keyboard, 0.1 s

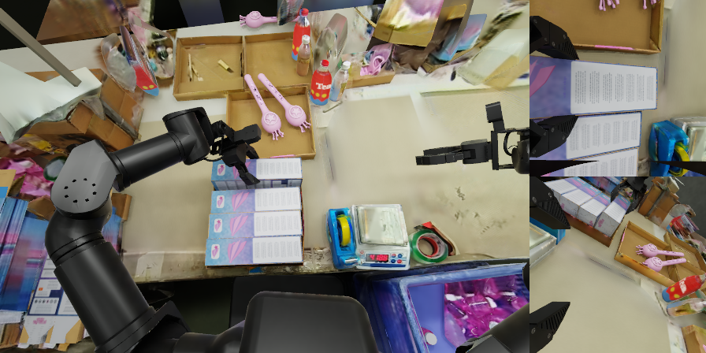R 428 724 333, -75 63 19, 64 61 48, 107. L -89 784 327, 39 92 -9, 2 -10 -99, 81. Camera 909, -7 93 36, 100 8 0

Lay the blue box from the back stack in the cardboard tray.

L> a1 f6 x16
